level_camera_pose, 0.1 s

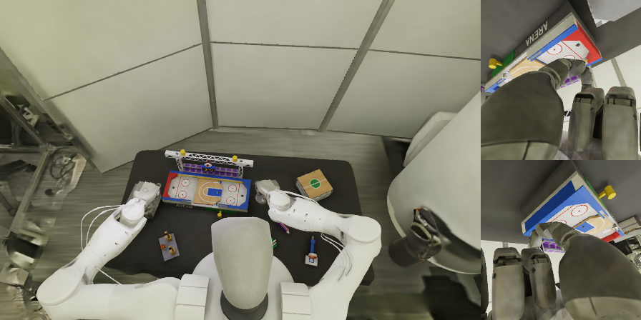R 98 1193 581, -25 95 20, -19 16 -97, 0, tips -41 -88 188, -40 -91 189, -28 -73 99, -8 -77 94, 10 -84 84. L -345 1148 555, -4 92 40, -3 -40 91, 0, tips -40 90 185, -42 95 185, -28 77 99, -7 79 94, 11 85 83. Camera 1320, 2 84 54, 100 -2 0
R525798395475595520481516403000t500500500i500500500m500500500r500500500l500500500 L414787389496592540497460591000t500500500i500500500m500500500r500500500l500500500

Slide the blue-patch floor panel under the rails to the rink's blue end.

R509801397470594516482511402000 L399780384493589545489454588000t500499501
